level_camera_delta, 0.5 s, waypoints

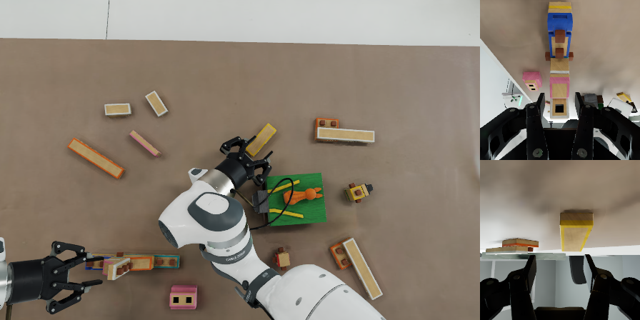R 74 813 158, 61 50 62, -72 2 69, 57. L -302 722 -141, 70 71 0, 1 -1 100, 47. Camera 864, 2 99 15, 100 -2 0

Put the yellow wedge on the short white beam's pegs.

R489515512501496501499 L501500501499501499501
